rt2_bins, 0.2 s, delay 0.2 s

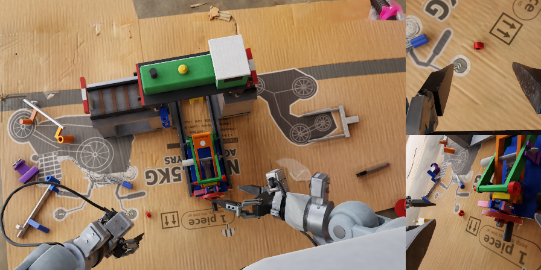R 259 -27 109, 46 75 -48, 29 -64 -71, 101. L 241 206 72, 27 -43 -86, -86 -52 -1, 63. Camera 110 65 1206, 26 -6 -96, -22 -98 0

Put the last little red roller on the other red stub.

0 128 128 128 128 128 128 1 128 128 128 128 128 128 106
